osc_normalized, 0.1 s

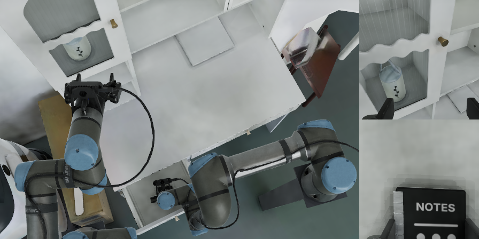R 154 133 -197, 18 -2 -98, -8 -100 0, 81. L 436 227 849, 82 -21 -53, -26 -97 0, 88. Camera -47 116 2037, 24 -7 -97, -27 -96 0

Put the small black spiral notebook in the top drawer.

[0.001, 0.001, -0.003, 0.000, 0.000, 0.000, -0.51, 0.000, 0.000, 0.000, 0.000, 0.000, 0.000, -0.99]
